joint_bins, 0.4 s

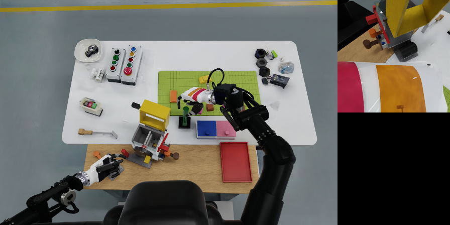R joints 83 -23 -3 52 -71 26 25, 479 -64 192, -50 58 -64, 75 66 1, 38, tips -71 108 181, -80 174 201, -69 120 145, -87 120 134, -108 124 127. L joints 7 70 -49 -122 6 4 1, 280 169 175, 33 -88 35, 55 -12 -83, 34, tips -1 139 171, 4 197 183, 17 144 132, 32 153 122, 53 161 116. Camera 19 -29 1207, 41 2 -91, 2 -100 -2

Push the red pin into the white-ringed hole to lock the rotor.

128 128 128 128 128 128 128 118 128 128 128 128 128 128 128 128 128 128 128 128 128 128 128 121 121 129 154 181 110 104 108 128 128 128 128 128 128 128 128 128 128 128 128 128 128 128
